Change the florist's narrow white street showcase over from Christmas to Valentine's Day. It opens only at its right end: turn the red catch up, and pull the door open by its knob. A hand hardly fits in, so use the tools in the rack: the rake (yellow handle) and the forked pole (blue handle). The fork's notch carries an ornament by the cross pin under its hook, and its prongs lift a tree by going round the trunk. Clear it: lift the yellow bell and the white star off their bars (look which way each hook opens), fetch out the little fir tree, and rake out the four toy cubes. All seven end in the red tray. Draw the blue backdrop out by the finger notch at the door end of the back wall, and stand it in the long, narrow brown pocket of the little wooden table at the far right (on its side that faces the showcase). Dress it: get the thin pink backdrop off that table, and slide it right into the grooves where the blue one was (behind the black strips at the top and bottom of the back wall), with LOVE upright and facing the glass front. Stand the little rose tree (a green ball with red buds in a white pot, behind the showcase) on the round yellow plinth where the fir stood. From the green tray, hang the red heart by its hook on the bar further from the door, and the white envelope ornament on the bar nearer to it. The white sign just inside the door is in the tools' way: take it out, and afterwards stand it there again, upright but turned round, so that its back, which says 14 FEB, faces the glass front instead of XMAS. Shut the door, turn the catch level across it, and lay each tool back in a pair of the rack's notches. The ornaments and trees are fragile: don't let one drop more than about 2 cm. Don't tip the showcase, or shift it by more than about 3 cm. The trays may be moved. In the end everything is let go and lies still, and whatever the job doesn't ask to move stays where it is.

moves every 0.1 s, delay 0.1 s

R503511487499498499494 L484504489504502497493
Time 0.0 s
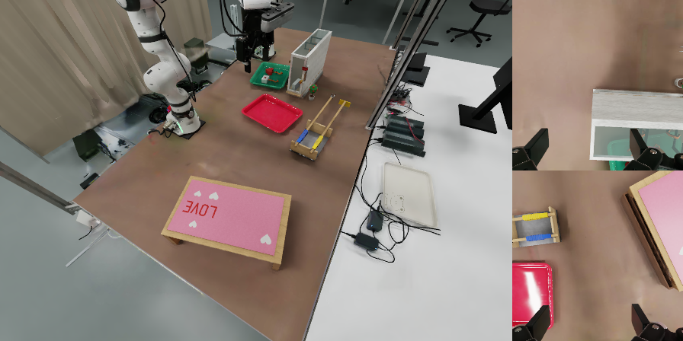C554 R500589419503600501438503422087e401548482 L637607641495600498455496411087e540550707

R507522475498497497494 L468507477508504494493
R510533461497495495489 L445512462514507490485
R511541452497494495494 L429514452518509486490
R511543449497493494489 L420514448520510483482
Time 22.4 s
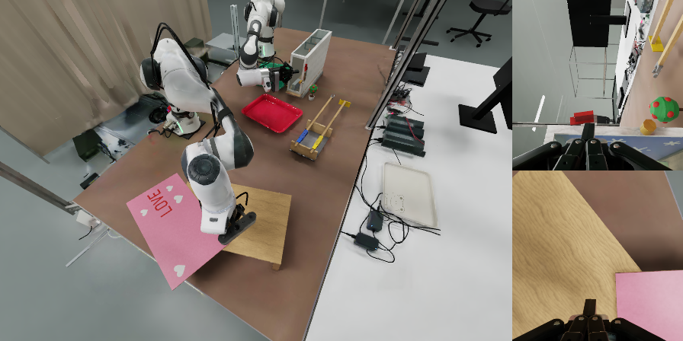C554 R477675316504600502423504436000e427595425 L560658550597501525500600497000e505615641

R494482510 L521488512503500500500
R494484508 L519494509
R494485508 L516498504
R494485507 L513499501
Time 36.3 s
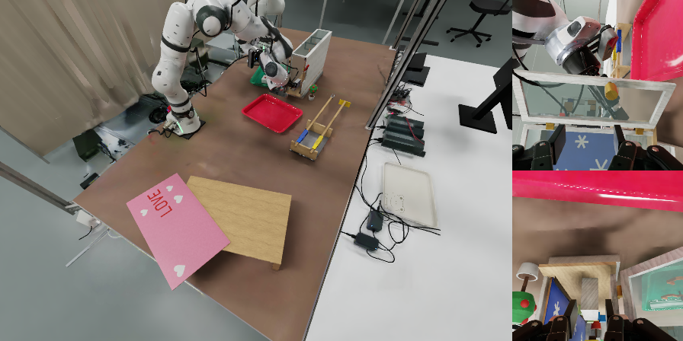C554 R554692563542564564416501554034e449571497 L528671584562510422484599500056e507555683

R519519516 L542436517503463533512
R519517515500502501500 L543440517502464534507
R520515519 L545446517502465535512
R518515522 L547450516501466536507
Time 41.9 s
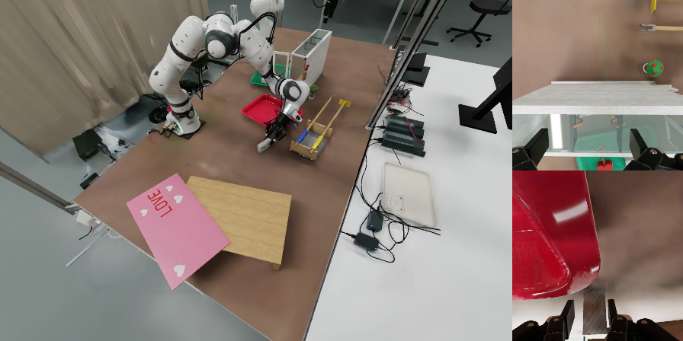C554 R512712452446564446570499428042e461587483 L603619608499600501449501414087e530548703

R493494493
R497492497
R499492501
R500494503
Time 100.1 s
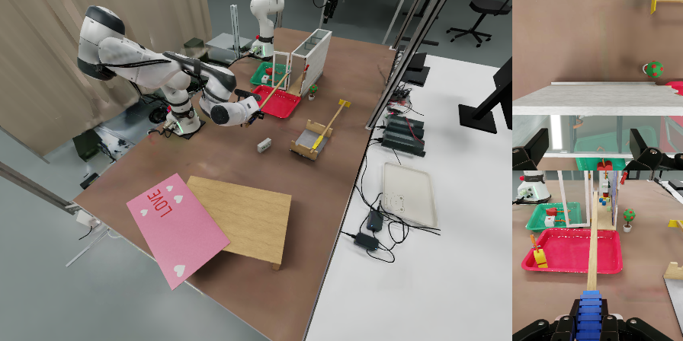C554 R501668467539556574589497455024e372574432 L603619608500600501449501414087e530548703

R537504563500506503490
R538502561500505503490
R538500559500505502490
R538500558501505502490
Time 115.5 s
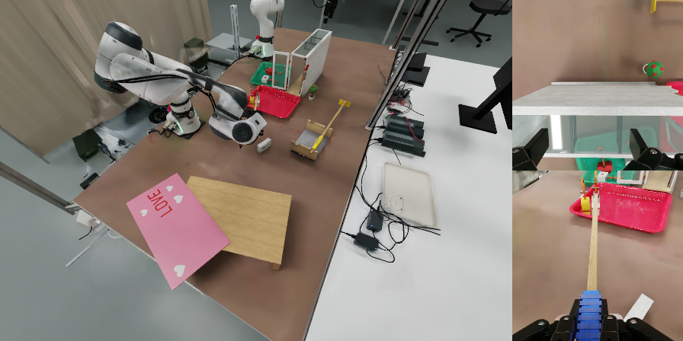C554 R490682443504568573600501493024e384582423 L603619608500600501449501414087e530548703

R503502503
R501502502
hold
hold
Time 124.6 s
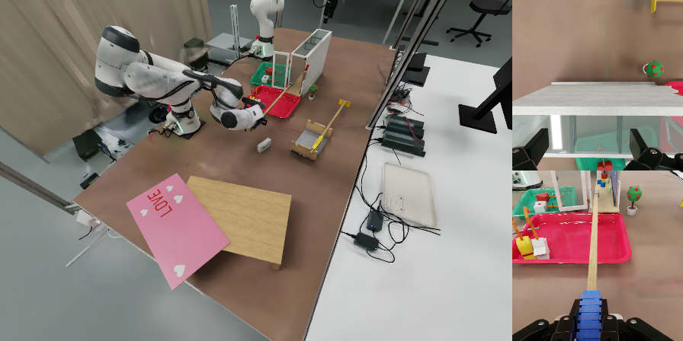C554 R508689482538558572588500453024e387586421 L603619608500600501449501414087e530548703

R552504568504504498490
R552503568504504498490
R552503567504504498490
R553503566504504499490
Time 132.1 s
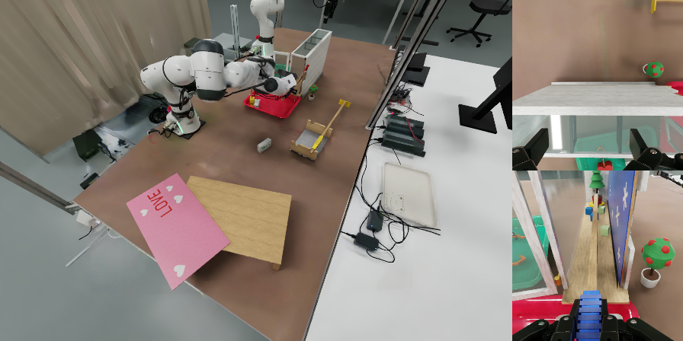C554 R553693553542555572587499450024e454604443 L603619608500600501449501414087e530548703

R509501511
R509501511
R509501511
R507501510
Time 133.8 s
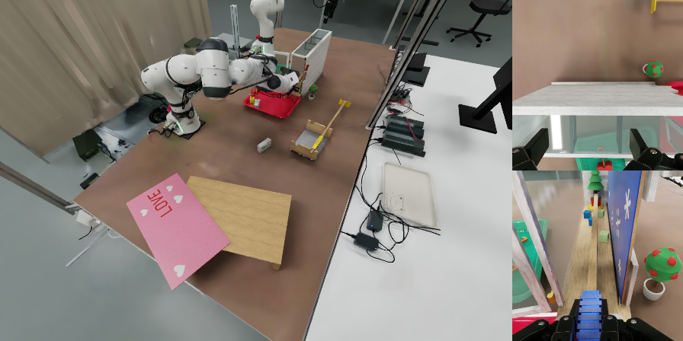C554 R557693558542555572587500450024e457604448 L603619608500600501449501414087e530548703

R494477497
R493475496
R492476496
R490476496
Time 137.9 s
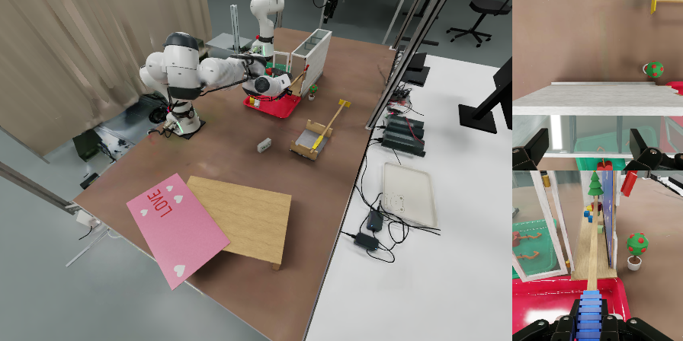C554 R539681527543555572585502448024e429593428 L603619608500600501449501414087e530548703

R458496449499497498490
R459495450499497498490
R459495450499497497490
R460494451499497497490
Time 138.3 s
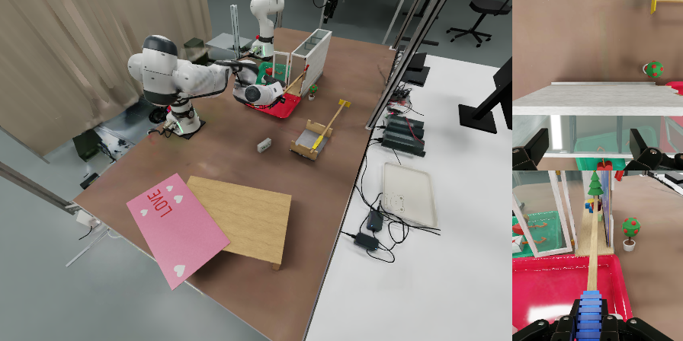C554 R530682512542556571585503448024e414592421 L603619608500600501449501414087e530548703

R460494451499496497490
R461494451499496497490
R463493451499497497490
R463493451499497496490
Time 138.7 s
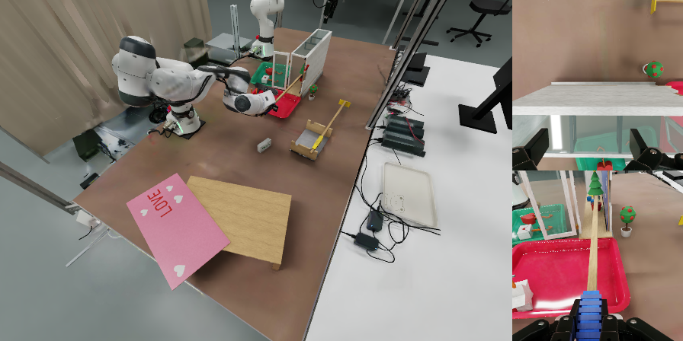C554 R519682495542556572585503448024e395591418 L603619608500600501449501414087e530548703

R463492452499497496490
R462492453500497496490
R462492453500497495490
R464491454500497495490
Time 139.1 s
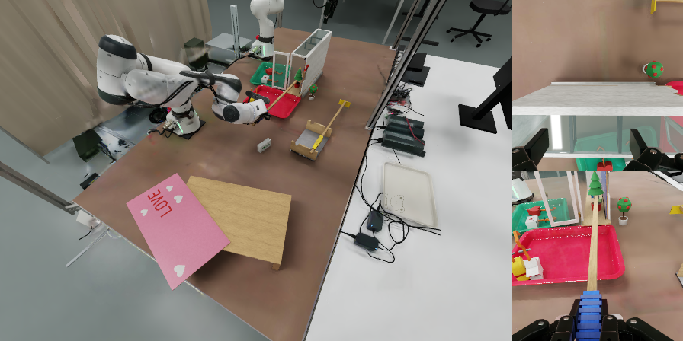C554 R507682477542556571585504448024e377590420 L603619608500600501449501414087e530548703

R465491454500497495490
R469490454500497495490
R472490454500496495490
R475490453500494495490
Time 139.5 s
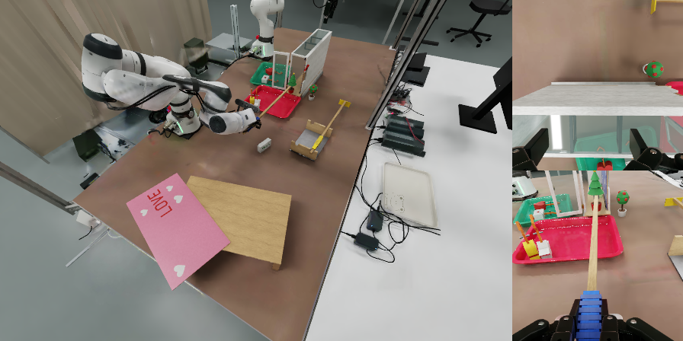C554 R496683462542556571585504447024e364590423 L603619608500600501449501414087e530548703

R478491451499492495490
R493492458498484495490
R508494466498477495490
R524498479498471496490
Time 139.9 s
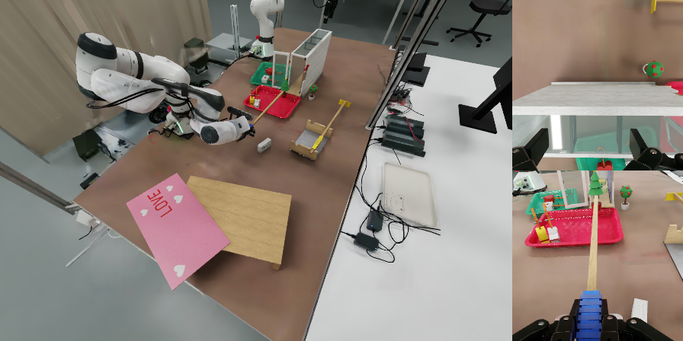C554 R489682449536558573588504453024e362590425 L603619608500600501449501414087e530548703

R537503488498469496490
R536512496500475496490
R528519500502483495490
R516520500504490494490
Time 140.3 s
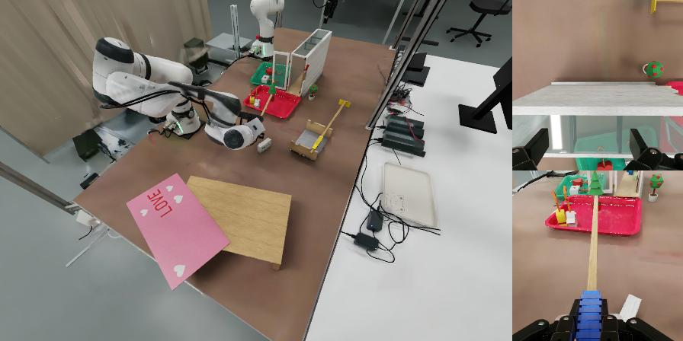C554 R496685445516563576597504476024e377592419 L603619608500600501449501414087e530548703

R506517500506494493490
R503511500507496493490
R504506501507497493490
R506501503506497493490
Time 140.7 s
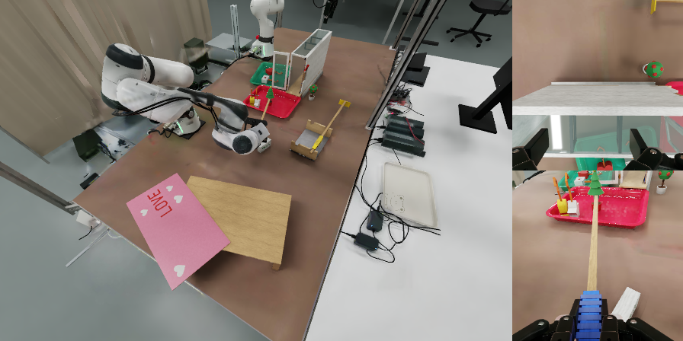C554 R497691444513563576598505480024e383595416 L603619608500600501449501414087e530548703

R507498504505497493490
R507496505505496494490
R507496505505496494490
R507496505505496494490
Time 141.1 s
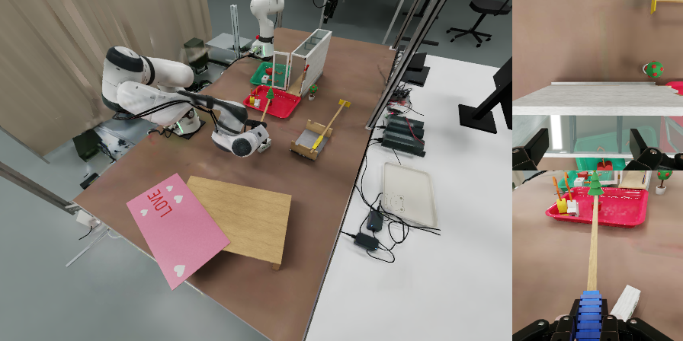C554 R497692444513563577598504480024e383597415 L603619608500600501449501414087e530548703

R507496505505496494490
R507496505504497495490
R505497504504499496490
R503497503503500497490
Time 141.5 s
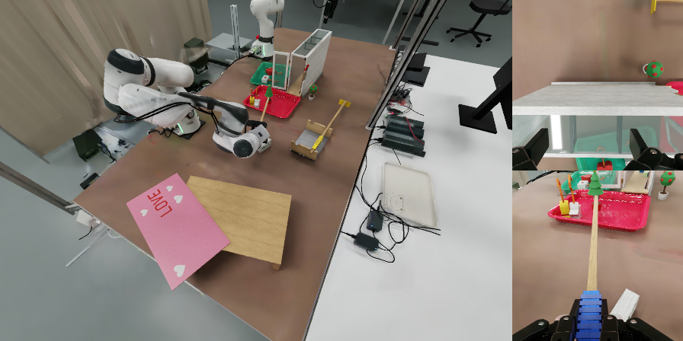C554 R498692445513560579599501483024e383598415 L603619608500600501449501414087e530548703

R501497501
R500498500
R499498500
R498499500
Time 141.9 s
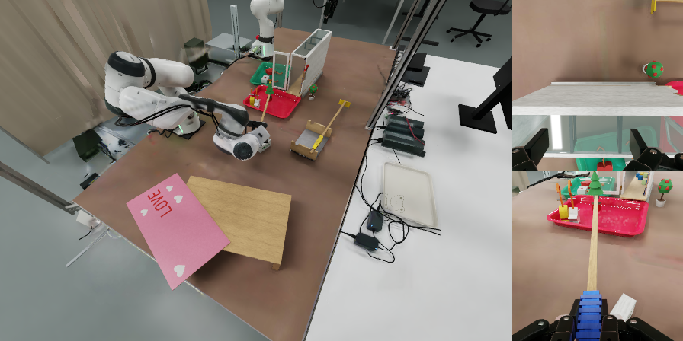C554 R499691445515558580598499483024e383599414 L603619608500600501449501414087e530548703

R498499500
R498499500
R498499500
R498499500
R498499500
R498499500
R498505500
R498511500
R498516500
R498521500
R500525500
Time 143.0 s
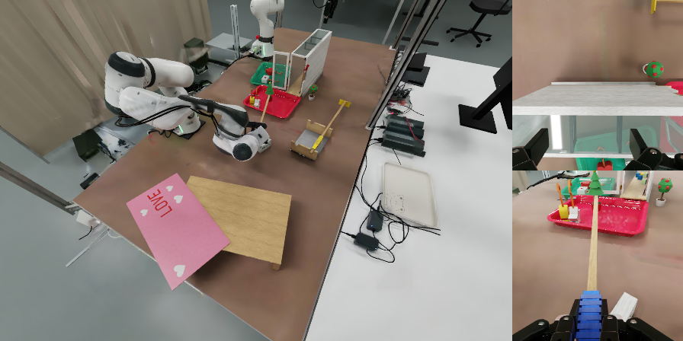C554 R498692445514558580598500482024e383600414 L603619608500600501449501414087e530548703

R503526501
R506527501
R507526501
R508524500
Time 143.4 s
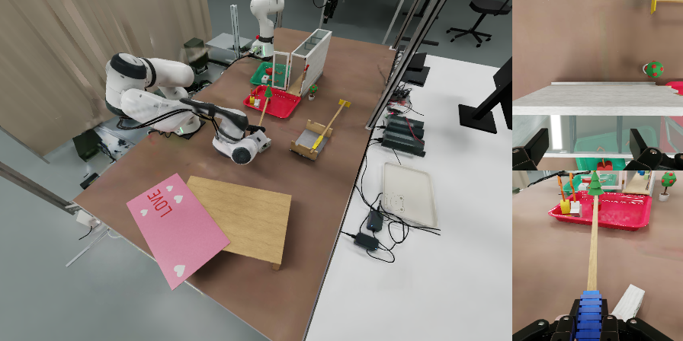C554 R496697445514558581598501482024e384600414 L603619608500600501449501414087e530548703

R508521500
R508517499
R509514499
R509512499
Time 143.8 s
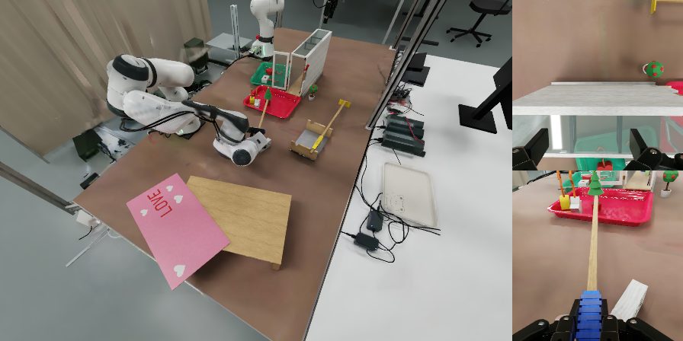C554 R496700446514558581598501482024e385601413 L603619608500600501449501414087e530548703

R509512499
R508512499
R508512499
R508510500
R506507500
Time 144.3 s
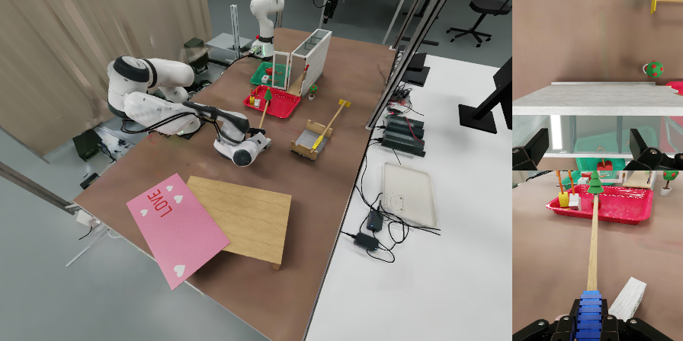C554 R497702445514559580599500483024e386603413 L603619608500600501449501414087e530548703

R504504500
hold
hold
hold
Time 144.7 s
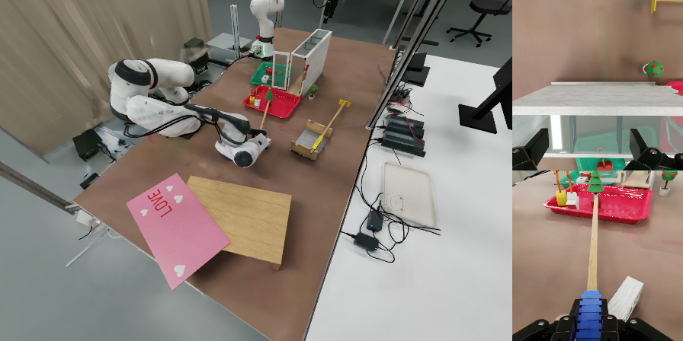C554 R498703446514558580598499483024e386604412 L603619608500600501449501414087e530548703

hold
R498496499498501502490
R497492500496502503490
R498491500496501502490
R499491500497500502490
R496491502
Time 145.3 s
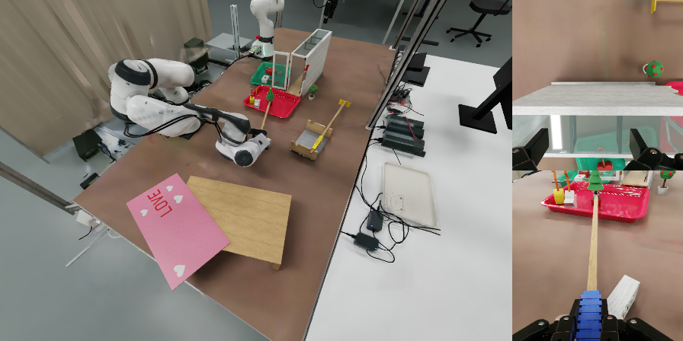C554 R500703445515559579598498482024e386604412 L603619608500600501449501414087e530548703

R495492502
R495492502
R495492502
R495492502
R494493502
R494495502
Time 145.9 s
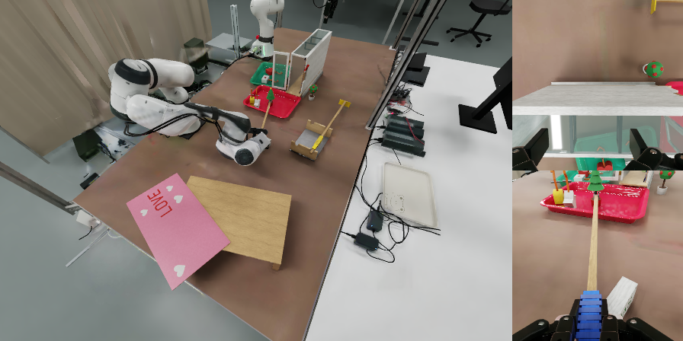C554 R500702445515560579598499482024e386603412 L603619608500600501449501414087e530548703

R494496502
R495497501
R496498501
R497499501
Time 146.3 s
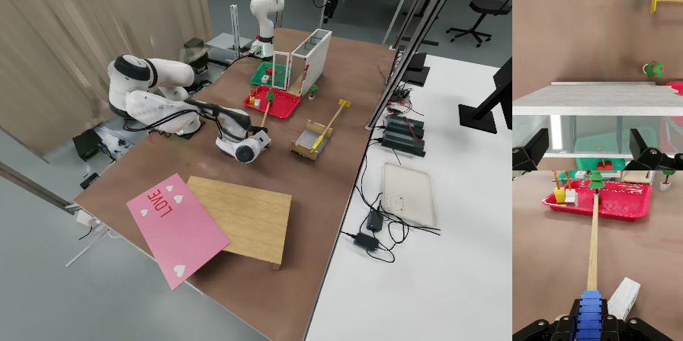C554 R499701445513562577599500483024e387601413 L603619608500600501449501414087e530548703

R498499501
hold
hold
hold
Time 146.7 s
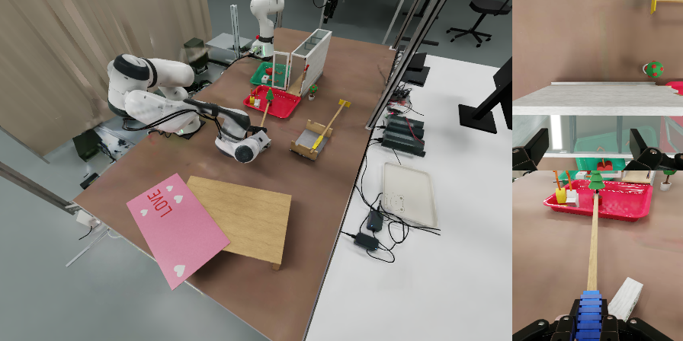C554 R498701445513561578598501482024e386601413 L603619608500600501449501414087e530548703

hold
hold
hold
R499498495501499499490
R497496490502498499490
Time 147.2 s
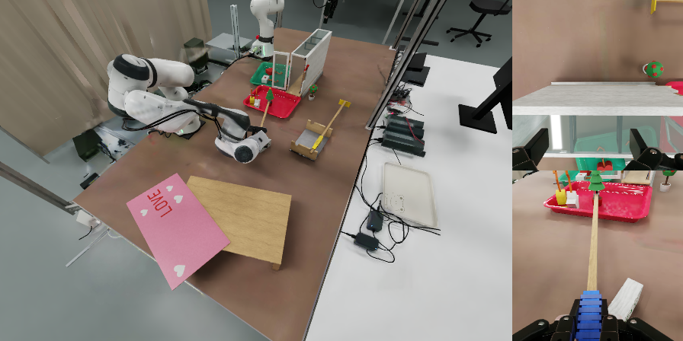C554 R498701446513561578598501482024e386601413 L603619608500600501449501414087e530548703

R497495486
R498496482502500499490
R499496481
R500497480
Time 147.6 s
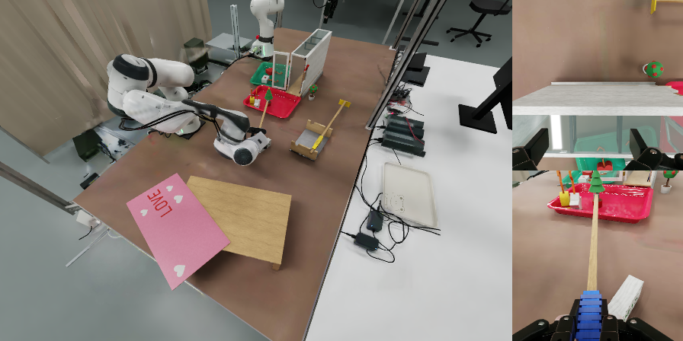C554 R497699442513560579599502483024e386601413 L603619608500600501449501414087e530548703

R498498471
R496498462
R494499454
R493499449501499499490
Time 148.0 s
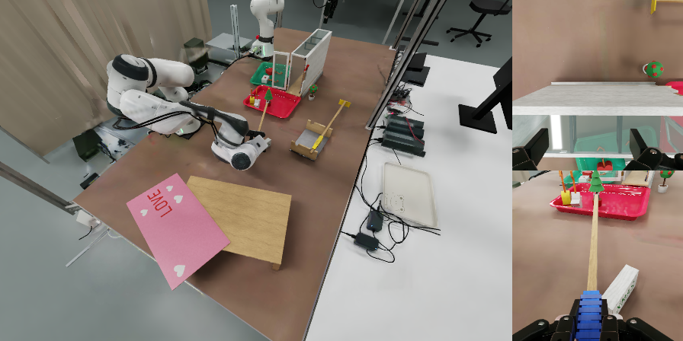C554 R495698435513560579599502483024e385601413 L603619608500600501449501414087e530548703

R499483458502505498490
R507467469503511498490
R516461506504518497490
R519460537504523498490
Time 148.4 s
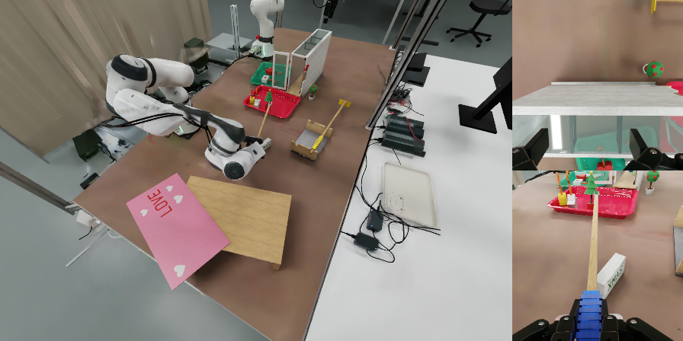C554 R496690423521557580597499475024e382600414 L603619608500600501449501414087e530548703

R530470560502525500490
R537481573501524503490
R553490563500518504490
R568494548499513504490
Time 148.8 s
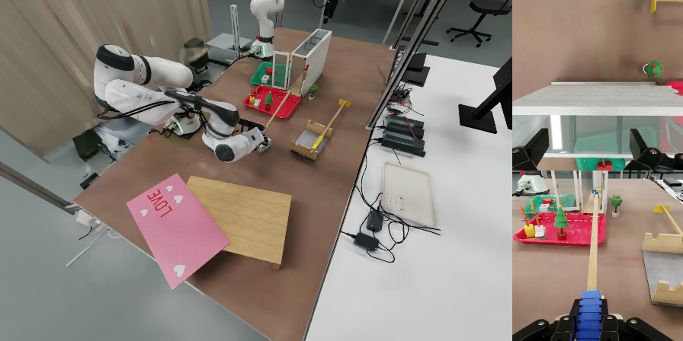C554 R506681438539552576590498456024e376595417 L603619608500600501449501414087e530548703

R583495528498508503490
R594494515498506503490
R600494508498504502490
R603496504499504502490
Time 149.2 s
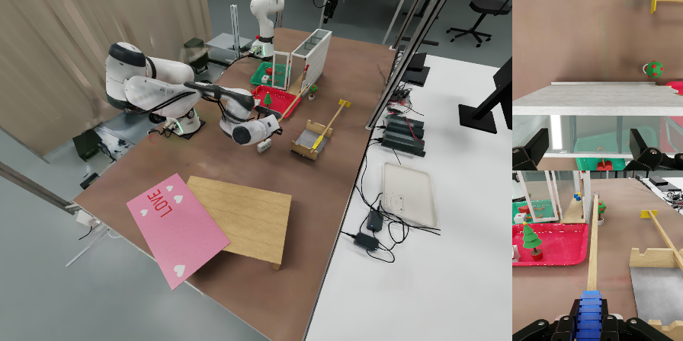C554 R526678451542554573587499450024e390594416 L603619608500600501449501414087e530548703

R599507506500504501490
R594518508501504501490
R576535512502504501490
R561549515503504501490
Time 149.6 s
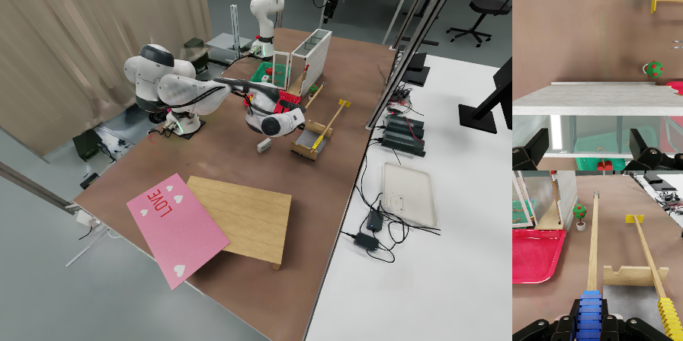C554 R551678457542556571587498450024e412598417 L603619608500600501449501414087e530548703

R544551512503504500490
R533548509503504500490
R524538504502504500490
R519530501
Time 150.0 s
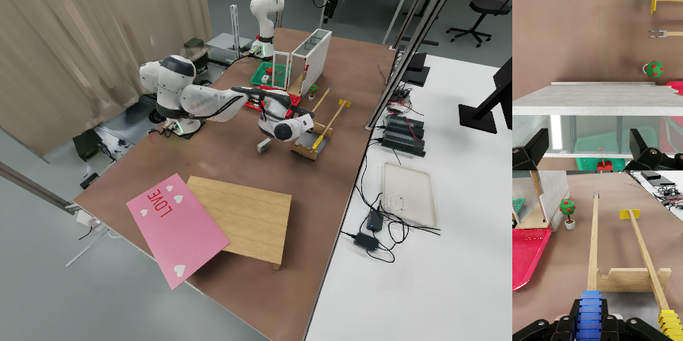C554 R562690463542555572586501449024e425606419 L603619608500600501449501414087e530548703

R516523499
R514519498498501499490
R513516498497501499490
R511514498497501499490
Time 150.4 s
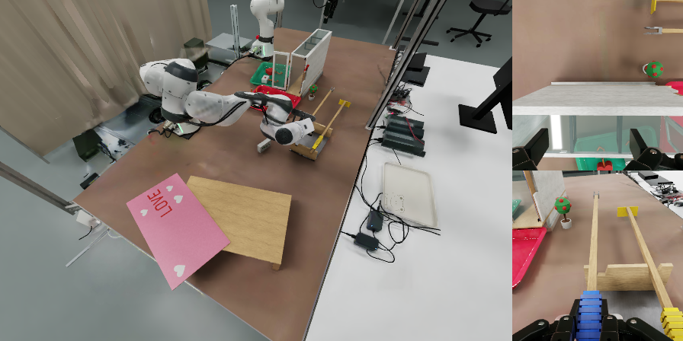C554 R564694464543553573585502448024e427611419 L603619608500600501449501414087e530548703

R510513497497501499490
R509513497497501499490
R509513497497501499490
R509513497497501499490
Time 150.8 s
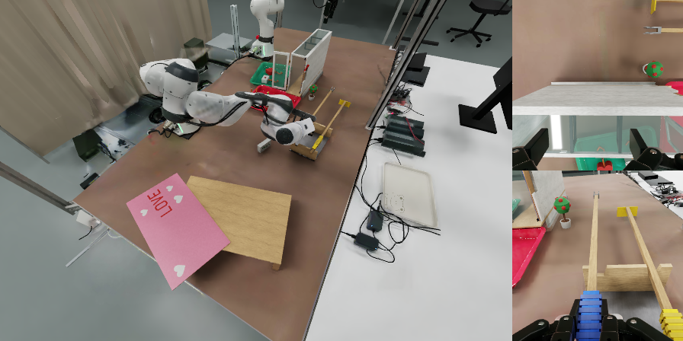C554 R565694464543554572585501448024e428611419 L603619608500600501449501414087e530548703

R508511498
R506508499
R503504499
hold
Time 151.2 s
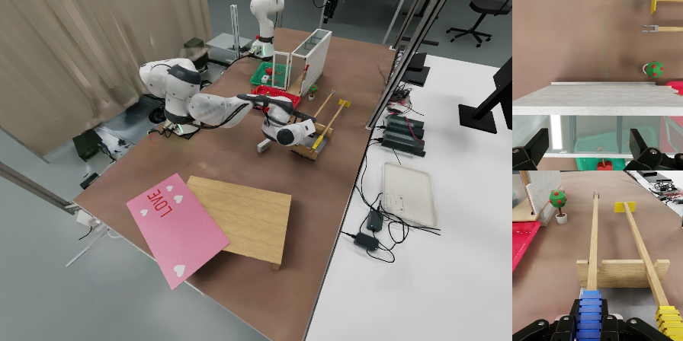C554 R567697464544555571585500448024e429613419 L603619608500600501449501414087e530548703

R499498499
R499498499
R498498500
R498498501
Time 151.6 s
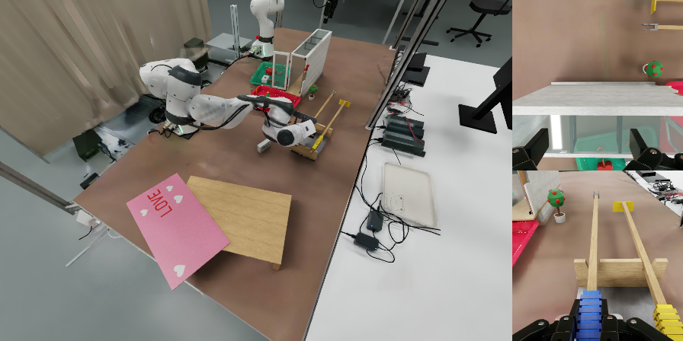C554 R567698464544555571585500447024e429614419 L603619608500600501449501414087e530548703

R498498501
R498498501
R498498501
R498498501
R498498501
R497504501
R496510500
R496516500
R495522499
R497519499
R499514500
R501509501
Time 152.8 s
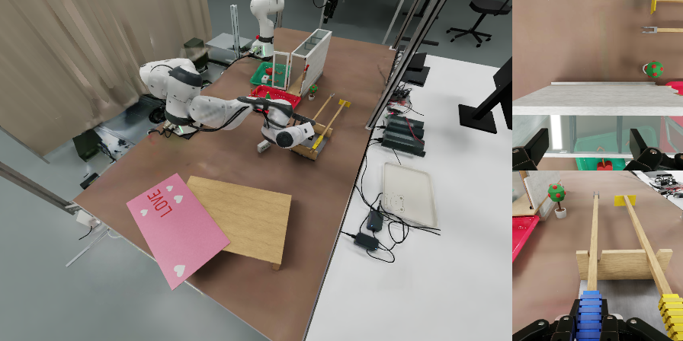C554 R566701463543556571585501447024e429615419 L603619608500600501449501414087e530548703

R502506501
R502506501501499498526
R502506501501499498526
R502506500500499498526
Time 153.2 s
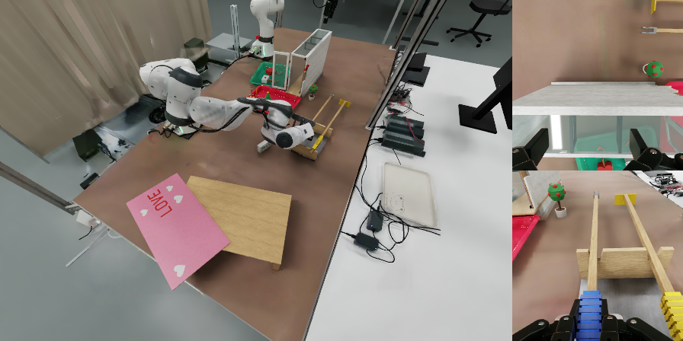C554 R565702464543555571585501447032e429615419 L603619608500600501449501414087e530548703

R502505500500499498518
R502504499500500499509
R502503499
R502502499
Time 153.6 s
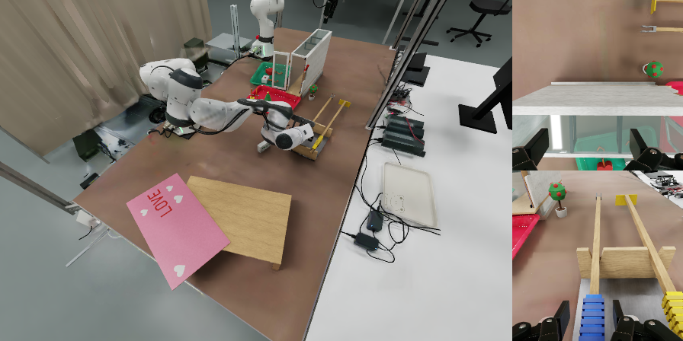C554 R566703464544554572585501448050e429617419 L603619608500600501449501414087e530548703

hold
hold
hold
hold
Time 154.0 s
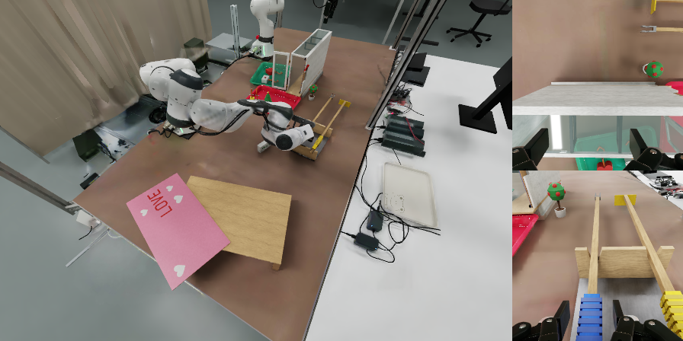C554 R566703464544554571585500447050e429617418 L603619608500600501449501414087e530548703

hold
R492486495501500501500
R486472490502500503500
R483465488502500503500
R480462488502500503500
R479467491502500504500
R479473496502499504500
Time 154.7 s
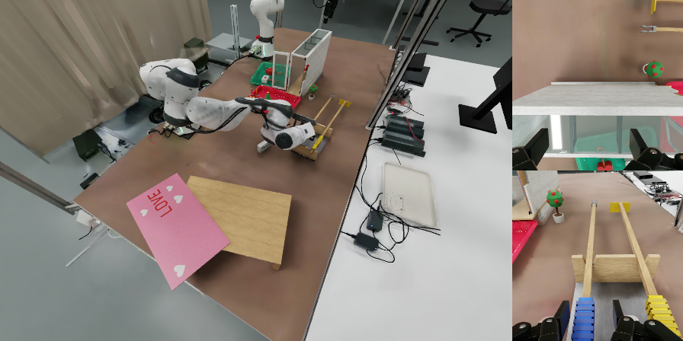C554 R566696459546554571585499447050e427615418 L603619608500600501449501414087e530548703

R484483500501499503500
R489489502500499502500
R490492503
R490493504
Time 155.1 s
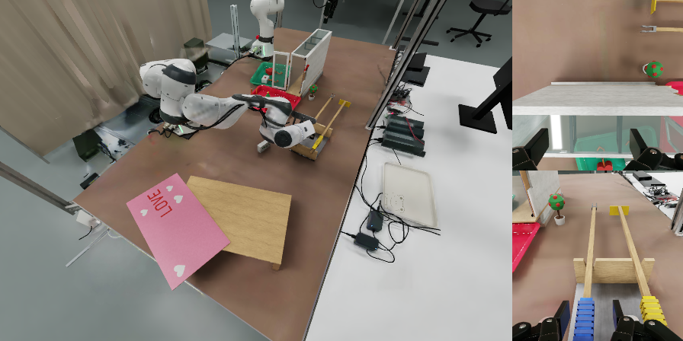C554 R565693457546554571585498447050e425612417 L603619608500600501449501414087e530548703

R490493503
R490493503
R490493503
R490493503
R491494503
R492494502
R493496501
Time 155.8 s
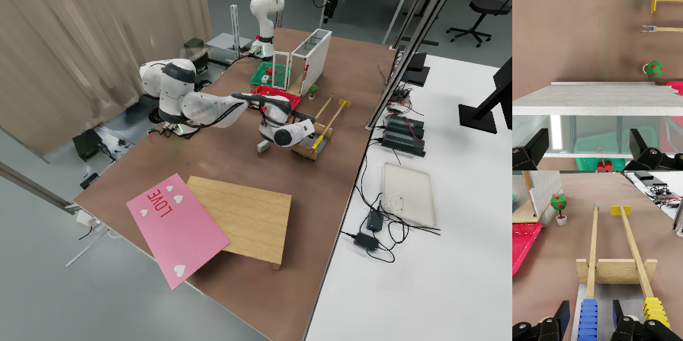C554 R564692458545555571585498448050e424610418 L603619608500600501449501414087e530548703

R496498500
hold
hold
R502500501
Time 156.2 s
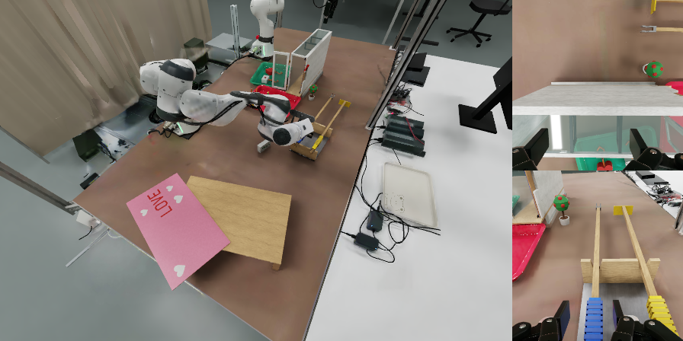C554 R562691458544555571585500448050e424609418 L603619608500600501449501414087e530548703

R502500501
R502500500
R502500500
R502500500
R502500500
R502500500
R502501500
R512488491499500501500
R523476481497501502500
R535479469496501503500
R543487461493501504500
